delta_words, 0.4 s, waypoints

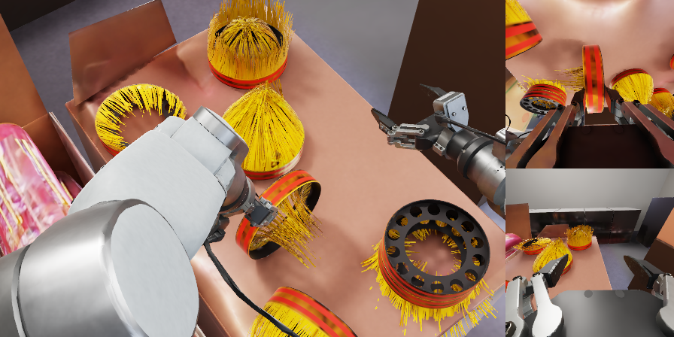R 238 800 645, -51 26 82, 85 0 52, 100. L 19 825 451, 33 89 31, -69 0 73, 30. Camera 1710, 0 85 53, 100 0 0

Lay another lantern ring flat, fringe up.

L left 8 up 13 away 1 tipaway 3 ccw 3 tipright 1 close 16
